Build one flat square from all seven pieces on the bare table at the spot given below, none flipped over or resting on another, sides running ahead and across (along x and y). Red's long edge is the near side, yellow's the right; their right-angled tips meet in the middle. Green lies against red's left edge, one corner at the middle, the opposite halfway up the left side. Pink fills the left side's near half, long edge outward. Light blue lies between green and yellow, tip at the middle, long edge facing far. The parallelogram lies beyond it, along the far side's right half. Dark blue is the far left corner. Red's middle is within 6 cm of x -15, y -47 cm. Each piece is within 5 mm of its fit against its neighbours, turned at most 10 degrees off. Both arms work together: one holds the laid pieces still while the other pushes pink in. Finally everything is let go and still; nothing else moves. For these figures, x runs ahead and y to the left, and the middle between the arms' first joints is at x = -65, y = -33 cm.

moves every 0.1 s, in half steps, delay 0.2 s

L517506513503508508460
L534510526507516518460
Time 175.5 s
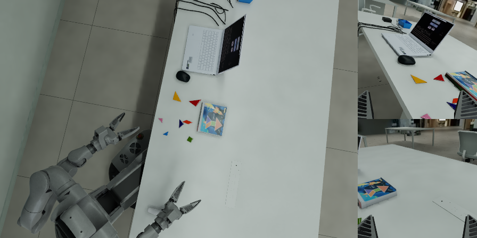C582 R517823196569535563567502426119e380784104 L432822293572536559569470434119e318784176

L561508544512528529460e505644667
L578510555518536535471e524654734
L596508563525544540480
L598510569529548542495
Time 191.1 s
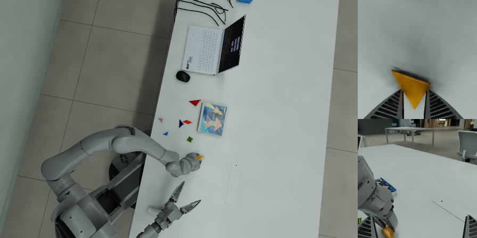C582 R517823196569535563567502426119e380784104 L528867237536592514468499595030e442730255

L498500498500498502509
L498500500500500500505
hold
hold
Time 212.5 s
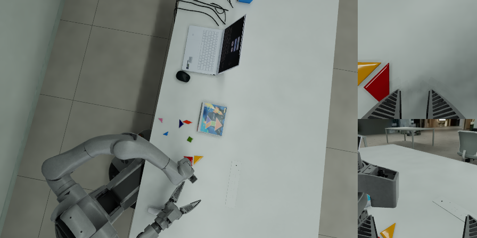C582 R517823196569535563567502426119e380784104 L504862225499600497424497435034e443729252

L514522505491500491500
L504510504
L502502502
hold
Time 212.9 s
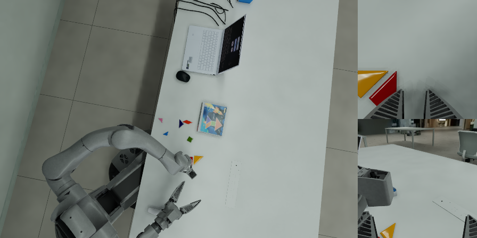C582 R517823196569535563567502426119e380784104 L508866226506599489424497435030e441731261

hold
L500506502
L500510502
L500510500
L502508500
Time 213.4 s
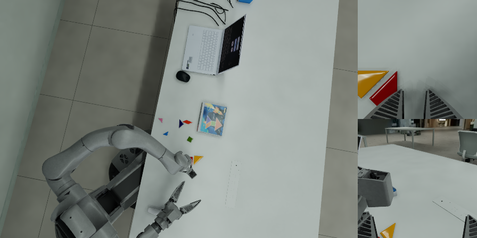C582 R517823196569535563567502426119e380784104 L508866226506599489423498436030e441732261

L502506500
L500506502
L500504502
hold
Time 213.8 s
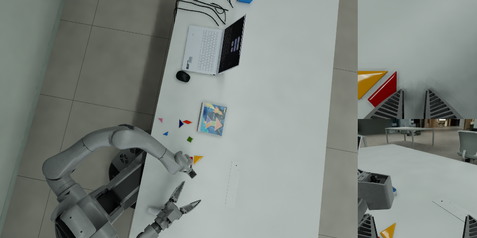C582 R517823196569535563567502426119e380784104 L508868226506599489423498436030e441733261

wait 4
L502500502
L504500502
L510500507
L513500509
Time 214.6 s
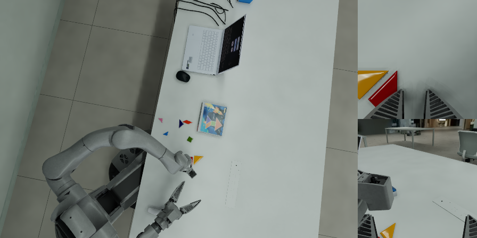C582 R517823196569535563567502426119e380784104 L508868227507599489423498436030e441733260

L517500513
L521502515
L521502517502502494500
L521502517504502494500
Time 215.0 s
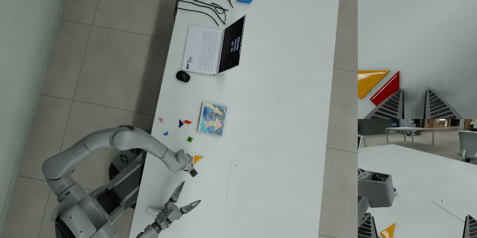C582 R517823196569535563567502426119e380784104 L509868227504599487424495435029e441733260

L521502515504500494500
L500500500500500500500
L500500500500500500500
hold
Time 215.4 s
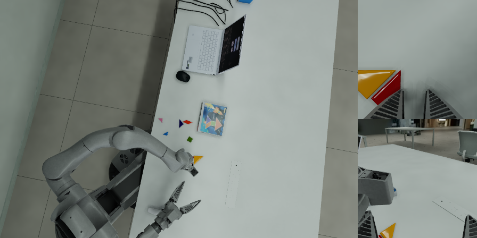C582 R517823196569535563567502426119e380784104 L510868228506599488423497436030e441733260

hold
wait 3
L498498500502500498500
L502498500
L504498502
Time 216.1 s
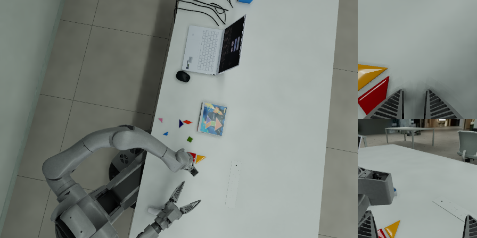C582 R517823196569535563567502426119e380784104 L510868228506599488423497436030e441733260

L508498505
L508500505
L508500505
L506500502
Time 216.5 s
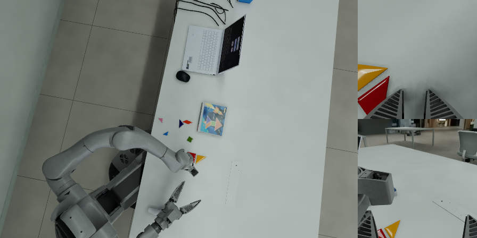C582 R517823196569535563567502426119e380784104 L511868228506599489424497436030e441733259

L504500502
hold
hold
hold
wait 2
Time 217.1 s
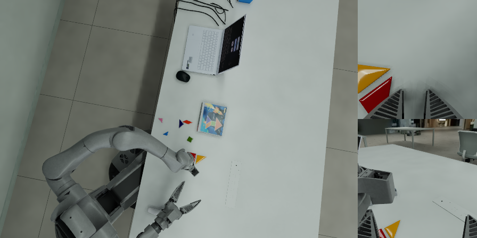C582 R517823196569535563567502426119e380784104 L511868229507599489423498436030e441733259

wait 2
L498496500
L498494498
L500484500
L500474500
L500480500
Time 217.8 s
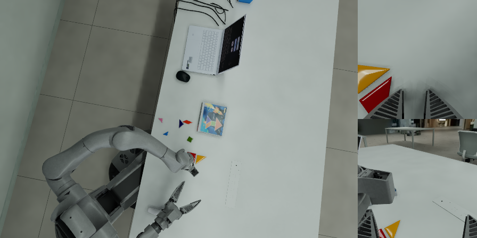C582 R517823196569535563567502426119e380784104 L511867229507599489423498436030e441733259

L498492500
L494498496
L494498496
L496498496
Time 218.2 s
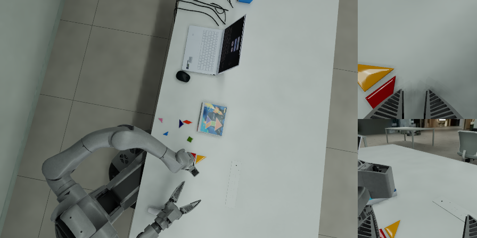C582 R517823196569535563567502426119e380784104 L512865229507599490423499436030e441731260

L498498498
hold
hold
hold
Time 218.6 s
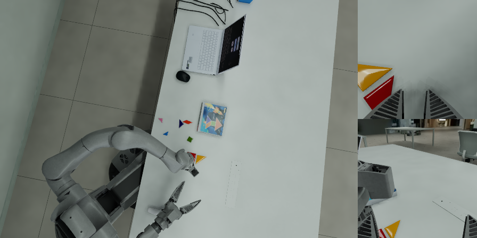C582 R517823196569535563567502426119e381784104 L511865229507599489423499436030e440730261

hold
L479488509500502498500
L461476517502504496500
R514506529503496508460 L435466538506504494500
R528514558507490518460 L419462547509506493500
R550516594510484527460 L404462556509508491500
R560520614512482533460 L400464559509508491500
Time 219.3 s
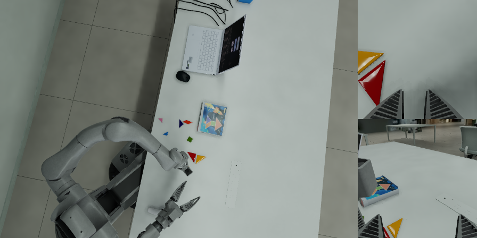C582 R518826199566538565568506427087e386791108 L501860232509599491421502438030e434725270

R557516602508486529466e695644635 L396468559509508491500
R549508581504490524489e673588614 L396474559509508491500
R539502553501494516500 L400480553509508491500
R530502532499498510500 L410482550509508491500e411468540
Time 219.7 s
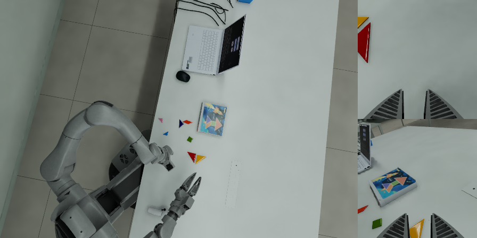C582 R527833218548548573572527436030e418821127 L477853244515599496417511445030e416717286

R527512520495498508500 L433490542507506492500e430474527
R527514518495498510500e583504482 L458492529505506492500
R529518522493498514500 L483496515502504494500
R534522524489498515500 L500498504
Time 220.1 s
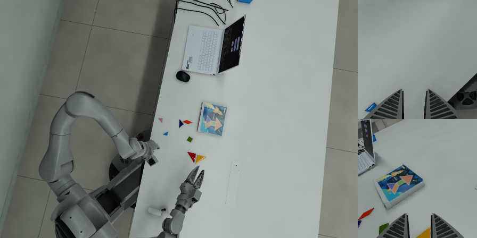C582 R529834225542552575571532438030e437825130 L462852251518598500416515449030e403712293

R532524530489496517500e611488512 L508498503
R530524532489496517500e606482509 L506500500
R534536530476498524500 L506500500
R536548529464500534500 L504500500
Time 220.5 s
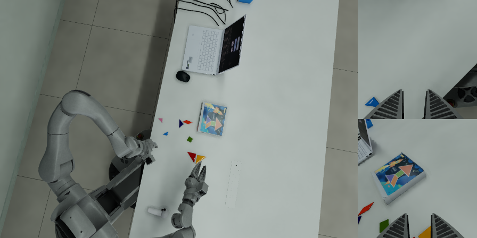C582 R533840231531563572568538437030e462821128 L461851252519598500415517449030e399712294

R550544499458504525500e716338412
R560536478459510517500e682328442
R566526468459512511500e649336484
R572508475465510508500e619356522
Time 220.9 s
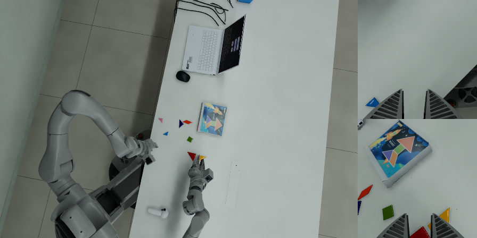C582 R529852237512582556563538432030e490804123 L461852252520598500415517450030e399712294

R561494486468508506500e597370545
R553486494470508504500e584374560
R544486495468508504500e573370573
R542486495468506506500e564374591 Le504492494
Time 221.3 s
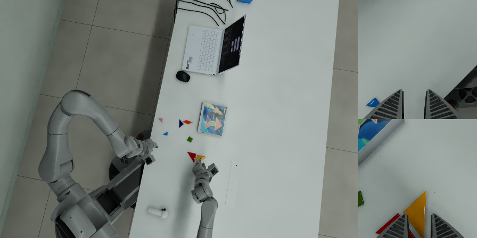C582 R532860232505593537558527423030e508783125 L461852252520598500415517450030e399712294

R538490495462506505500e553376612 Le504492494
R536494494460506503500e537386633
R534494508472502498500e519424606
R528492524490498495500
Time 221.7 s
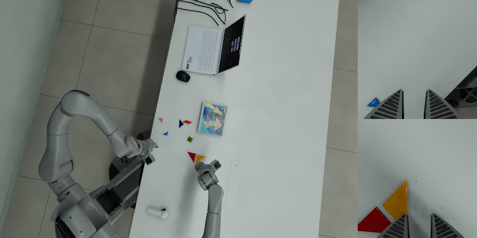C582 R533867224497600507552508415030e518765141 L462851253520598501415518450030e400711294

R503506510
R496508500
R494504498
R494504496
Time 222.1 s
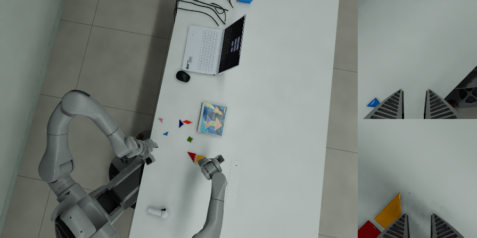C582 R538865228499600503553503415030e520758152 L461851252520598500415518450030e400711294

R496504496
R496504496
R496502498
hold
hold
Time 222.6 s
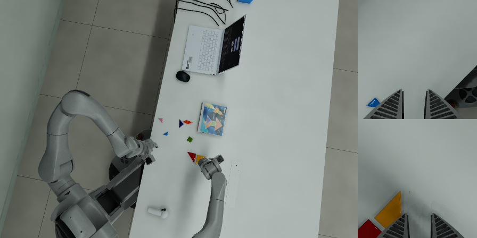C582 R537866227499600503553503415030e520759152 L461851252520598500415518450030e400711294

hold
R498510500
R498518498
R502516498
R504508498e503474508
R504504500e503464510
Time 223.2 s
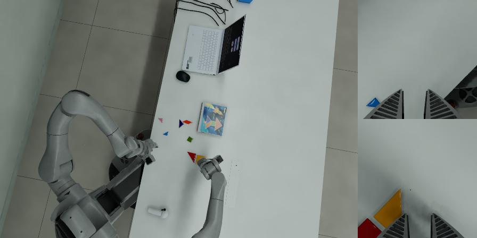C582 R536868227498600503553503416030e520759152 L461851252520598500415518450030e400711294

R500500500500500500500
R500500500
R502492498
R504488500
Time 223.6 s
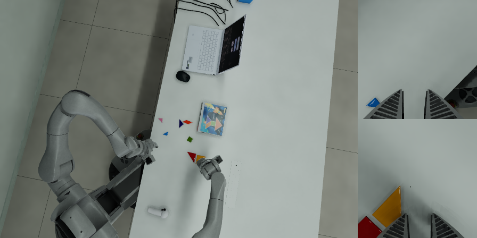C582 R535869226497600503553504416030e520759152 L461851252520598500415518450030e400711294

R506490504
R506492506
R506492506
R506490504
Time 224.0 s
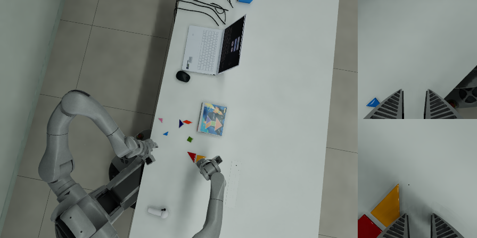C582 R534869226497600502553503416030e520758151 L461851252520598500415518450030e400711294

R506488504
R511490511
R517494515502500496500e503470514
R513498513e503464512
R511494513
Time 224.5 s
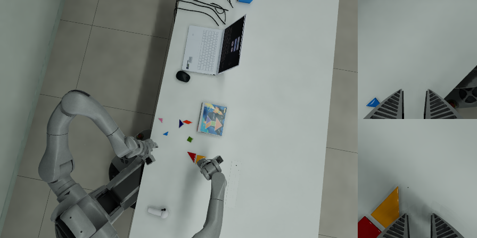C582 R536868226497600502553503416030e520758152 L461851252520598500415518450030e400711294

R505498508
R504504500
R504504498e502482506
R502506498e502478506
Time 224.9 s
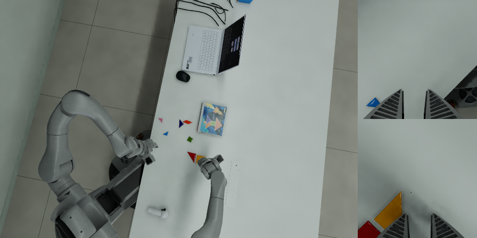C582 R537867228498600503554503416030e520753154 L461851252520598500415518450030e400711294

R505496508
R506496506
hold
hold
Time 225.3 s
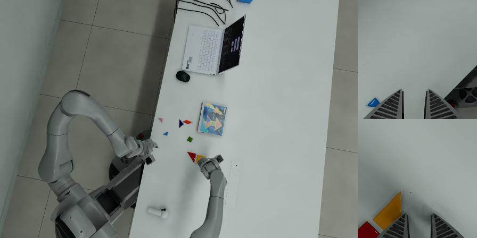C582 R537868228499600503554503416030e520751155 L461851252520598500415518450030e400711294

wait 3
R500498500
hold
R500486498
R498476498
R500470498
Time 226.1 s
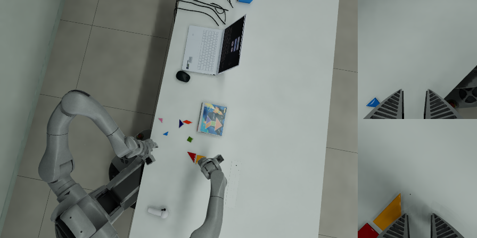C582 R537867228499600503553503415030e520750154 L461851252520598500415518450030e400711294

R500468498e502466498
R500478498e500472500
R502486506
R498496504
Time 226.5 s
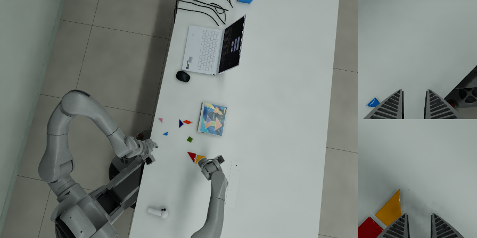C582 R538862227499600503553503415030e521747154 L461851252520598500415518450030e400711294

R496498502
hold
hold
R498494502500484500521
R498490502500468500521
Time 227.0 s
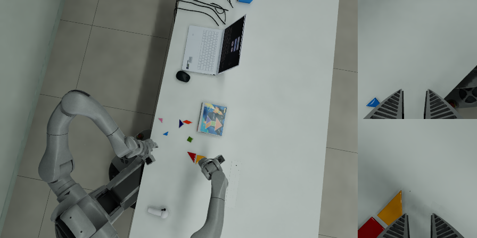C582 R538862228499600503553503415030e521746154 L461851252520598500415518450030e400711294

R500488504500448500513
R498490506500434500500
R492496501500424500500
R488500499498420502500
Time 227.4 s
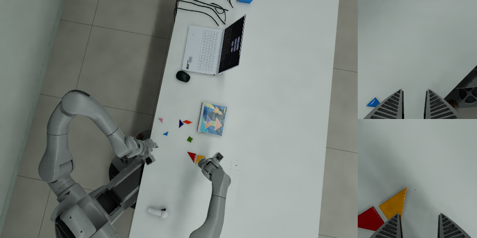C582 R538860228499600503575503433050e520746157 L461851252520598500415518450030e400711294

R486504495496416502500
R484506495496410502500
R486506497498402502500e500460496
R488502501498392502500e501444488
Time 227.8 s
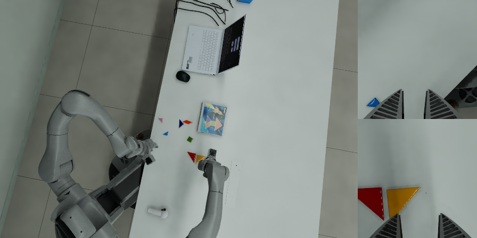C582 R538860229499600502598502482051e520746161 L461851252520598500415518450030e400711294

R490498501498388502500e501444484
R484498501498390502500e501454482
R482500499496412502500e501468484
R484500505500442502500
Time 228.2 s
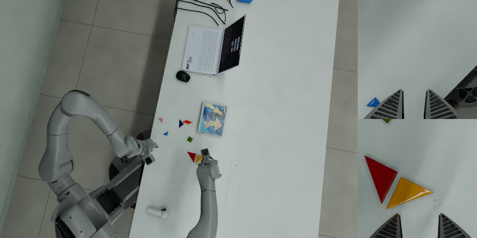C582 R538862229498600500591502542051e520741159 L461851252520598500415518450030e400711294

R496514506502470500500
R498526502500486500500
R500522500
R500512498
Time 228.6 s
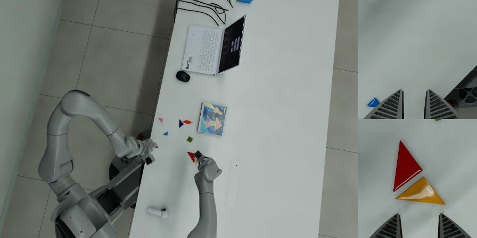C582 R536864230498600499576502565051e520739158 L461851252520598500415518450030e400711294

R500506498
R500504496
R500504496
R500504498
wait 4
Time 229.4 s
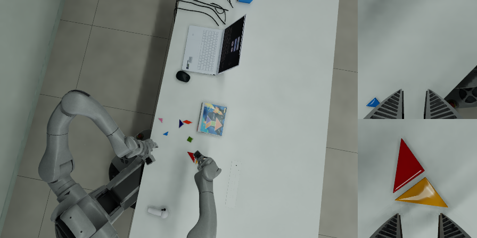C582 R535865230498600498575503566051e520740158 L461851252520598500415518450030e400711294

R502506500
R502512500
R502514500
R502512500
R502510500
R502508500
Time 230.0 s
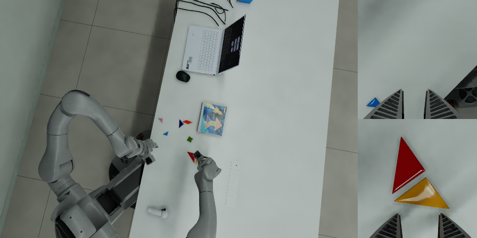C582 R535867230498600498575503566051e520741159 L461851252520598500415518450030e400711294

R502504500
R502502500
R502502502
hold
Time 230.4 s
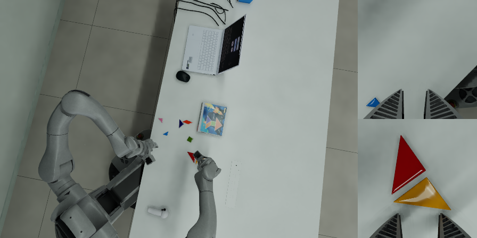C582 R536868229498600498575503566051e520742159 L461851252520598500415518450030e400711294

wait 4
R498502504
R495500508
R493500512
R489498515
R487498519
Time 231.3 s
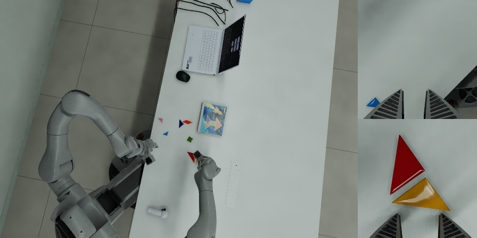C582 R536869230498600498575503566052e520742160 L461851252520598500415518450030e400711294

R484498523
R500500500500500500500
R500500500
R502500496
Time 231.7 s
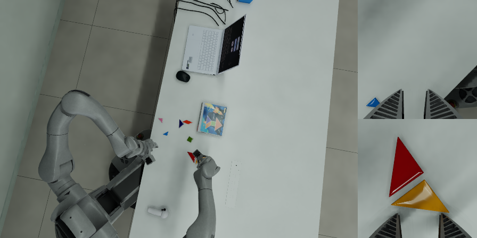C582 R535869231499600498575503566052e520742161 L461851252520598500415518450030e400711294

hold
hold
hold
hold
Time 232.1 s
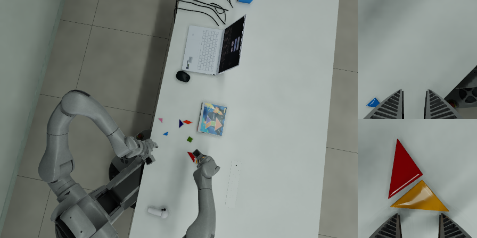C582 R535869231499600498575502566052e520742161 L461851252520598500415518450030e400711294

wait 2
R500498500502500502500
R500494500
R500494502
R498496506
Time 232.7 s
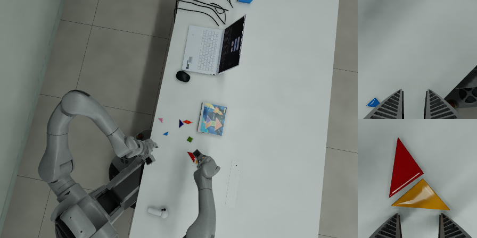C582 R535869231498600498575503566052e520742161 L461851252520598500415518450030e400711294

R495498508
R495498508
R497498508
R498498506
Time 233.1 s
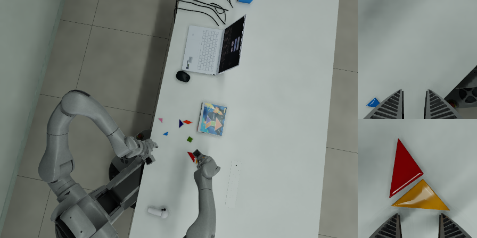C582 R535869231498600498575503566052e520742161 L461851252520598500415518450030e400711294

R498498506
R498498506
R498498506
R498498506
R498498502
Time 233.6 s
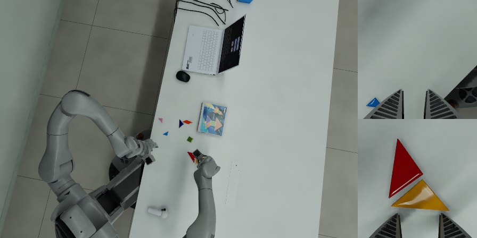C582 R535869231498600498575503566052e520742161 L461851252520598500415518450030e400711294

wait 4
R498498504
R498498506
R498500506
R500500504
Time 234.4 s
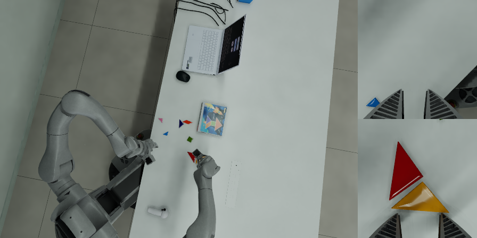C582 R535868232498600498575503566052e519742161 L461851252520598500415518450030e400711294

R500500506
R498502506
R496502504
R496502504
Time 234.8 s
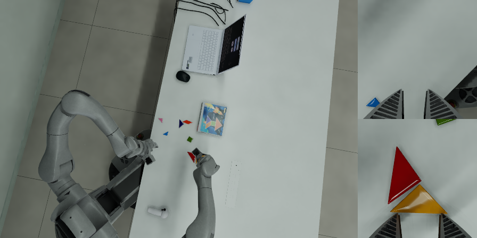C582 R534868234498600498575503566052e519742162 L461851252520598500415518450030e400711294

R498502506
R498502506
R498502504
R498502504
